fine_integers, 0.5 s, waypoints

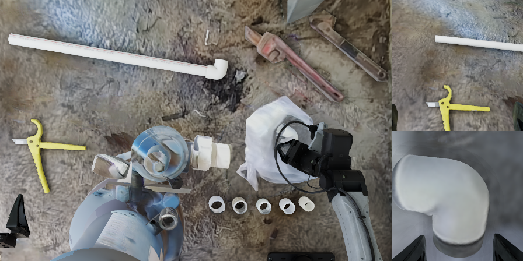R 345 -169 43, 14 36 -92, -41 -82 -39, 57. L 273 511 306, 84 0 -55, 1 -100 2, 98. Camera 497 129 1060, -10 -4 -99, 2 -100 4
34455,-16872,4350,-26753,6241,-776,5685,27276,51103,30632,27482,326,14880,9820

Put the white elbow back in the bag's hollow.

34951,-18504,15050,-26566,6014,-1661,5754,27261,51117,30638,27480,337,14898,9820
